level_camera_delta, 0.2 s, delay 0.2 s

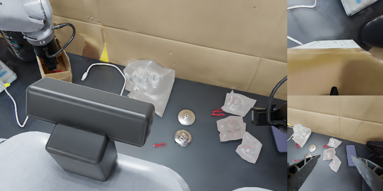R 310 657 313, 0 83 56, 100 0 0, 82. L -279 794 544, 0 100 0, -37 -1 93, 18. Camera 857, 0 88 48, 100 0 0

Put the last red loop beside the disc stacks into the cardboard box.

L501486499500500500499
